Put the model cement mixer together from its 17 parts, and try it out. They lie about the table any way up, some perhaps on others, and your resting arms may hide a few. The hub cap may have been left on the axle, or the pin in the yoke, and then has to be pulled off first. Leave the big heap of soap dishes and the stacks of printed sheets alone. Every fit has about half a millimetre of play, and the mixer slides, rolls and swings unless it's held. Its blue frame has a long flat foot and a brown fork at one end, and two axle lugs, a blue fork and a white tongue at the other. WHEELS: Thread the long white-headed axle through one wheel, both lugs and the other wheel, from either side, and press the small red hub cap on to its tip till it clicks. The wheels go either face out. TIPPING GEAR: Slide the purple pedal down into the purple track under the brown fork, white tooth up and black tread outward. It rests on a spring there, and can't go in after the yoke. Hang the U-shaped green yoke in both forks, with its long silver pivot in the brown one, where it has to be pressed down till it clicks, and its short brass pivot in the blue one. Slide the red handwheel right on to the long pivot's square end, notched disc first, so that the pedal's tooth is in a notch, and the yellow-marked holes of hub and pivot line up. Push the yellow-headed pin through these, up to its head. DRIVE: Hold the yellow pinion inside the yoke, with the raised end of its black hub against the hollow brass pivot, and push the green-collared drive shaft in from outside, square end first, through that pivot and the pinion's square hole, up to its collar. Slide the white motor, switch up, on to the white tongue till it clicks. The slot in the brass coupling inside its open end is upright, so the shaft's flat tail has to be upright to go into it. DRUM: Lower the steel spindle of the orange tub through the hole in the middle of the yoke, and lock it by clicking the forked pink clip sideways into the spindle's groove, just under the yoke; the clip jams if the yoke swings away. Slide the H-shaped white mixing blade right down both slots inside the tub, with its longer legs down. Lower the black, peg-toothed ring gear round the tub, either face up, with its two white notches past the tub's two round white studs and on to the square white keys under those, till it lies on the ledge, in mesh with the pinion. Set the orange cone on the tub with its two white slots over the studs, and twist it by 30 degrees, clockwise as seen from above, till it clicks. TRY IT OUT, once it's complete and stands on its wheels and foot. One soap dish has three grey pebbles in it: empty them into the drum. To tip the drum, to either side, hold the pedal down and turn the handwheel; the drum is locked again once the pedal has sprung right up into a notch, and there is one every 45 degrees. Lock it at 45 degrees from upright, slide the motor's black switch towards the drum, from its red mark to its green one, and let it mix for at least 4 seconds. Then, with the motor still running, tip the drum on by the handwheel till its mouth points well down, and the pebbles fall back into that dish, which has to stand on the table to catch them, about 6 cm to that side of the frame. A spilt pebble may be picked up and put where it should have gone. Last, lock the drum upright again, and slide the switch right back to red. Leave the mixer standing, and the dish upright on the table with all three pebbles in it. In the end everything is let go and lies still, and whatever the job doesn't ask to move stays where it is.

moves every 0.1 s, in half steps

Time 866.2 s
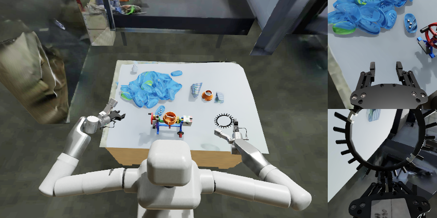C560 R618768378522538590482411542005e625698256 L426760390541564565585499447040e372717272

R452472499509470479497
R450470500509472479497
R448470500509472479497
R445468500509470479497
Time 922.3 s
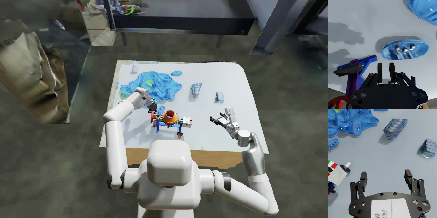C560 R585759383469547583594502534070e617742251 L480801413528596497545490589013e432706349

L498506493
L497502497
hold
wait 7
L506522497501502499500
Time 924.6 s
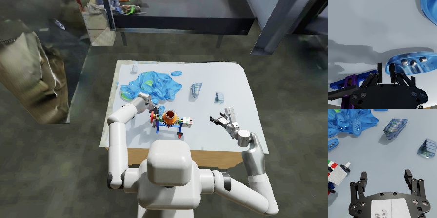C560 R585759383469547583594502534070e617742251 L483814412528596498546489588013e435713349

L503506500499500499494
L504504498499500499494
L503504497500500500490
L504502496500502500494
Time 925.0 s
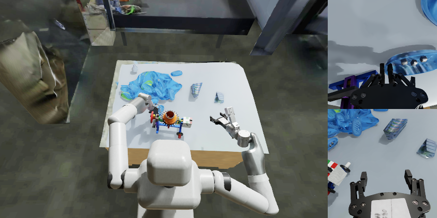C560 R585759383469547583594502534070e617742251 L483814412528596498546489588005e436714349

L503502497500502500495
hold
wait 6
L500484500
L500466500
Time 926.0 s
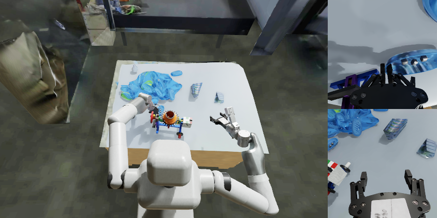C560 R585759383469547583594502534070e617742251 L484813411528596497547489587004e435713349

L500452503
L499450504
L500468503
L499484504
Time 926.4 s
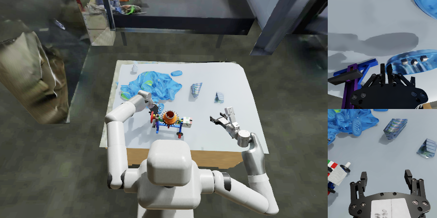C560 R585759383469547583594502534070e617742251 L483806411528596497547489587004e433708349

L500494503
L500496503
L500496503
L500496503
L502496504
L500496503
L501496501
L503496500
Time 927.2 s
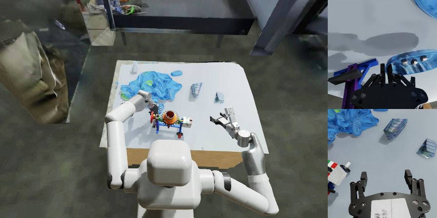C560 R585759383469547583594502534070e617742251 L483806411528596497547489587004e433708349

L501496501
L502496504
L500494506
L502496504
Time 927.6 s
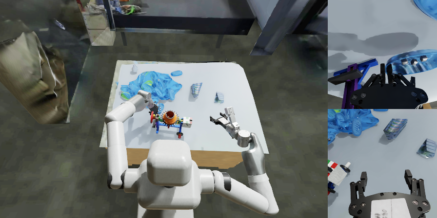C560 R585759383469547583594502534070e617742251 L483806412528596497547489587004e434708349

L501496501
L501496501
L505472515
L507448531
L517418543
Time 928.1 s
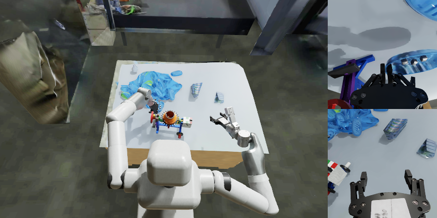C560 R585759383469547583594502534070e617742251 L483800414527596496547490588004e436707349

L522402543
L532388533
L539382520
L547382503
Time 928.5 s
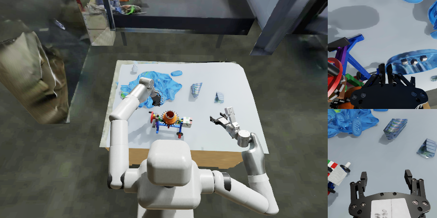C560 R585759383469547583594502534070e617742251 L489780419527596496547490588004e441700349

L552386491
L556394476501488499497
L557402466501476499497
L557410454503468500497
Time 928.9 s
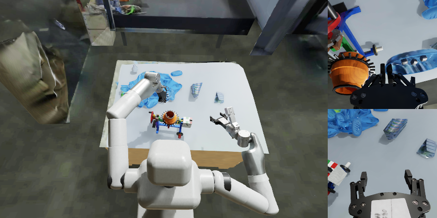C560 R585759383469547583594502534070e617742251 L500761413528596500535490593004e441687346

L555414447503464500497
L556424438501464499497
L555432433501464499497
L548448435503470500497
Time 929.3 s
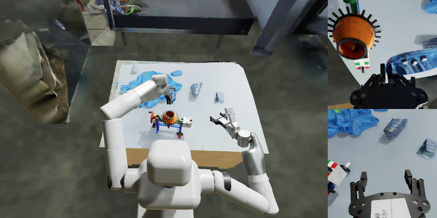C560 R585759383469547583594502534070e617742251 L511748401527596508509489599004e438675340

L541458439503472500497e496458475
L532470448501476499497
L530478448501476501497
L532484440501474501497
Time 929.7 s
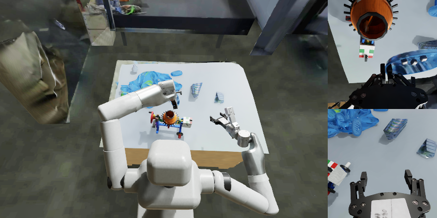C560 R585759383469547583594502534070e617742251 L517743390524596514488489599004e438669337

L530486445501480499497
L528496444501478499497e501486490
L525508438500472500497e511474483
L518508446503478503497
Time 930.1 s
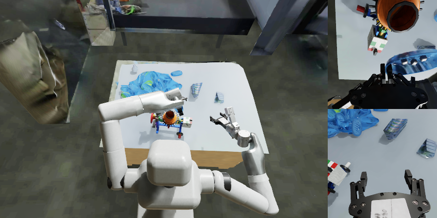C560 R585759383469547583594502534070e617742251 L523743379522596518471489595004e439667335

L511518450503478503497
L509526453501476501497
L504526457502480504497e540448452
L499516475503486503497e531462464
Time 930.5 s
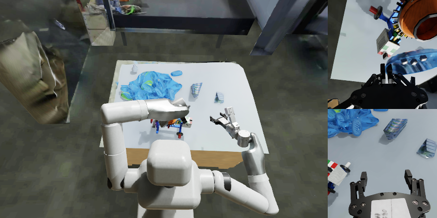C560 R585759383469547583594502534070e617742251 L526748369519596520457490590004e444660329

L497514483504490504497
L498518484503490503497
L500518483501492501497
L497514489501494501497e501502501
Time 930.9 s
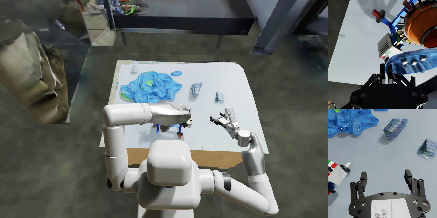C560 R585759383469547583594502534070e617742251 L526752366517596522451489587004e447656326

L498510490501494501497e496506507
L502510486499494499497
L501508487499494499497
L500510489
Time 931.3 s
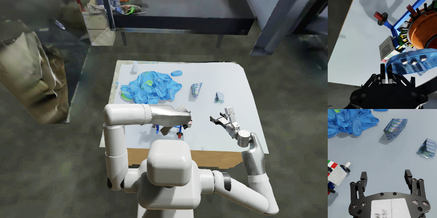C560 R585759383469547583594502534070e617742251 L526754364516596523447489584004e447657326

L498508493501496501497e496508510
L498504496e493510510
L504500496
hold
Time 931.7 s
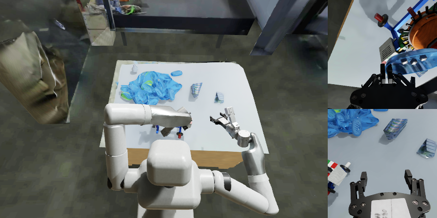C560 R585759383469547583594502534070e617742251 L526755363515596524446488583004e447658328

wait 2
L503490506493492490497
L507482513484484482497
L509478520481480479497
L509480520480480481497
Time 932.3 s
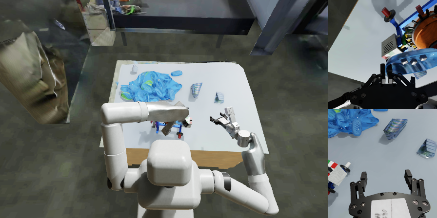C560 R585759383469547583594502534070e617742251 L528752365524596515437503578004e443660330

L508480518480480481497e464528524
L508478521481480479497e463530525
L509478517480480478497
L509478517480480478497
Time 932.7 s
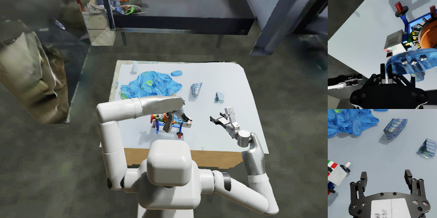C560 R585759383469547583594502534070e617742251 L530748368536593506429523567004e436665333

L502480524482480475497
L495480526485480475497
L492480526485480475497
L492482523485480475497
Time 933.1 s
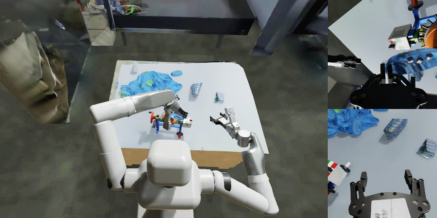C560 R585759383469547583594502534070e617742251 L530743373551586502427543553004e429669334

L491482524484480474497
L492482523482482475497e452534507
L492482523485482475497e452536507
L491482524486480474497
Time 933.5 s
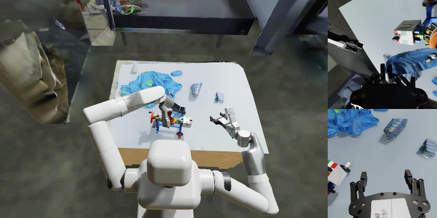C560 R585759383469547583594502534070e617742251 L528740378566575501430560538004e419675335

L485482519488480472497
L481484518491482472497
L479486516491482472497
L478488518491482472497
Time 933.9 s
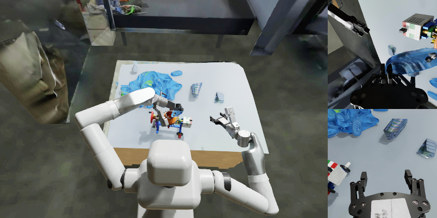C560 R585759383469547583594502534070e617742251 L525736382579561506439576524004e409681333

L478486515492482471497
L476488516494480472497
L476488513492484471497
L473490511492490471497e454554484
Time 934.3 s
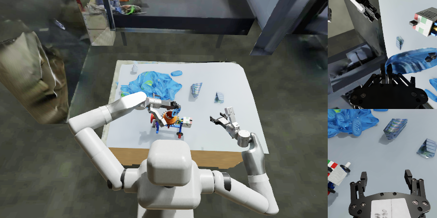C560 R585759383469547583594502534070e617742251 L521733385589544513454588514004e400688330

L468494508492494468497e456560483
L466494507492498465497
L465496505493500466497
L463496507493498466497
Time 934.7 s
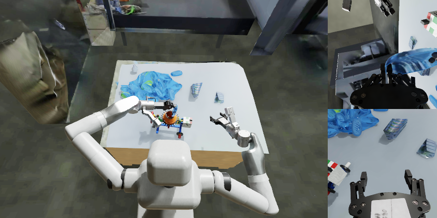C560 R585759383469547583594502534070e617742251 L515731386597522512477597510004e393698327

L463498507493498466497
L463500507493498466497
L462504508493500466498
L463508507493500466497
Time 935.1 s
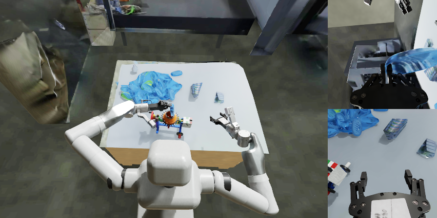C560 R585759383469547583594502534070e617742251 L508731387599498512501600506004e390706325

L468512508495498470498e494552495
L473512505495498476498e496546496
L476506505495498479498
L486504503497500489498
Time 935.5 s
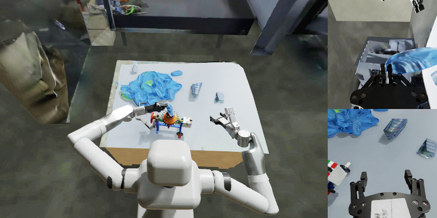C560 R585759383469547583594502534070e617742251 L503732387598483513517598503004e389714324

L489504503498500490498
L489500503500500486498
L487504502497500486498
L487504502497500486498
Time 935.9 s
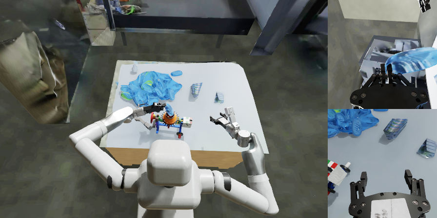C560 R585759383469547583594502534070e617742251 L500732388596474513526596502004e390717325

L489502500498500487498
L494504500498502493498
hold
hold
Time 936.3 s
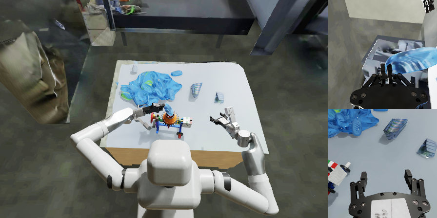C560 R585759383469547583594502534070e617742251 L499733388594470513530595501004e390718325

hold
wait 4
L493480499503500503498
L486460498506502505498
L464462494517508511498
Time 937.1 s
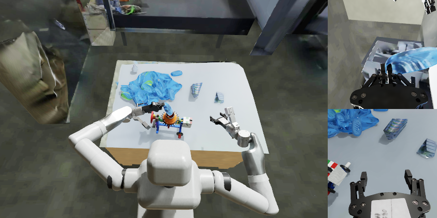C560 R585759383469547583594502534070e617742251 L497729387596472509527596504004e389716324

L449478487527514518498
L444492489527512520498
L450492489529512519498
L458498483529514519498
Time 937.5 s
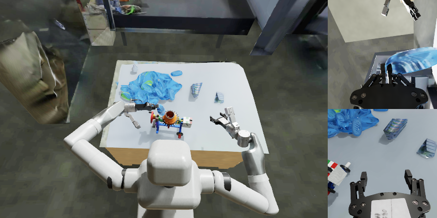C560 R585759383469547583594502534070e617742251 L488728383599486494515597521004e387713321

L463500481529512519498
L470506477527512520498
L472510474527514520498
L479514469529514519498
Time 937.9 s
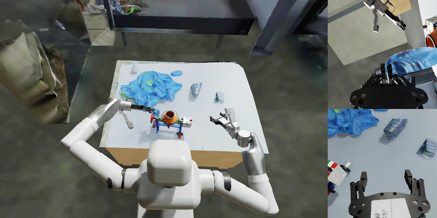C560 R585759383469547583594502534070e617742251 L482731377598504482504592539004e385710320

L484516471529514519498
L491520466529514519498
L493522466529514519498
L497530462529516519498
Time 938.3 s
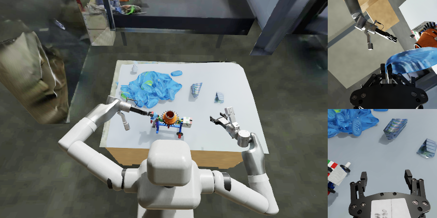C560 R585759383469547583594502534070e617742251 L480737370594522474496582557004e384707318

L502532463527516520498
L506538462527516520498
L507540463529516519498
L510546463527516520498
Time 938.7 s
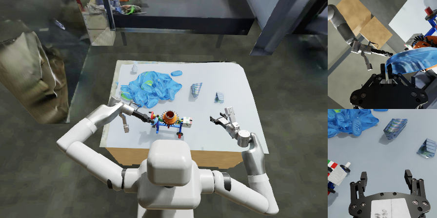C560 R585759383469547583594502534070e617742251 L482746363586542470492568573004e384706316

L512548464527514520498
L516552466527514520498e496506496
L517554464526516519498e500508500
L522556465526516519498
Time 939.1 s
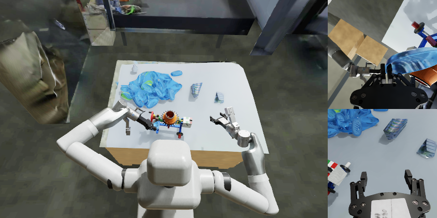C560 R585759383469547583594502534070e617742251 L485757356575560472491551586004e383706316

L523560467529516519498
L525564468526518519498
L526566470525518521498
L518542481516510512498
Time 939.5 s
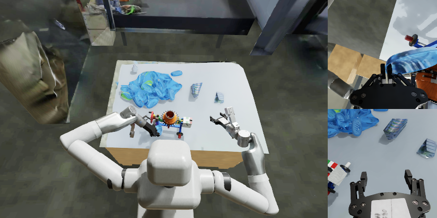C560 R585759383469547583594502534070e617742251 L489769352563574477495533594004e386706319

L518542481514510511498
L519558485522512515498
L518544481516512512498
L517546485515512514498
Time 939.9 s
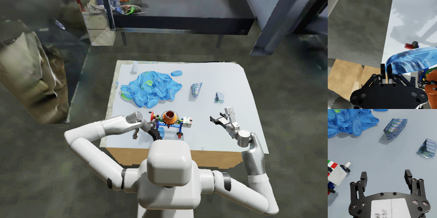C560 R585759383469547583594502534070e617742251 L492778350555582483499521598004e389707323

L518562492520512516498
L517550485513510512498
L517550488513510512498
L520562497522512515498
